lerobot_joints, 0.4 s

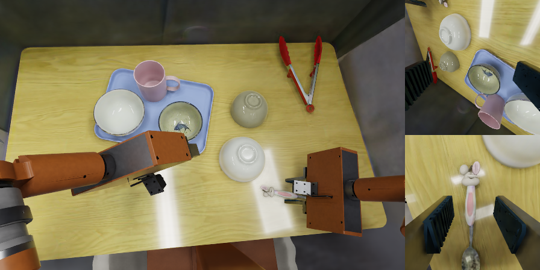R joints -105 95 -140 135 -8 -115 146, 229 -160 59, 7 26 -96, 98 -22 1, 43. L joints -97 -82 148 -145 -14 108 99, 304 125 184, 22 -50 -84, -14 83 -54, 88. Camera 207 105 629, 30 -9 -95, -8 -99 7
{"right_j1.pos": -104.9, "right_j2.pos": 94.8, "right_j3.pos": -140.5, "right_j4.pos": 135.5, "right_j5.pos": -7.7, "right_j6.pos": -114.9, "right_j7.pos": 146.0, "right_grip.pos": 48, "left_j1.pos": -97.2, "left_j2.pos": -82.0, "left_j3.pos": 147.5, "left_j4.pos": -145.4, "left_j5.pos": -14.4, "left_j6.pos": 108.4, "left_j7.pos": 99.3, "left_grip.pos": 100}

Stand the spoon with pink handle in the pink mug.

{"right_j1.pos": -108.8, "right_j2.pos": 93.9, "right_j3.pos": -136.5, "right_j4.pos": 130.2, "right_j5.pos": -8.1, "right_j6.pos": -106.6, "right_j7.pos": 142.3, "right_grip.pos": 48, "left_j1.pos": -97.2, "left_j2.pos": -82.0, "left_j3.pos": 147.5, "left_j4.pos": -145.4, "left_j5.pos": -14.4, "left_j6.pos": 108.4, "left_j7.pos": 99.3, "left_grip.pos": 100}
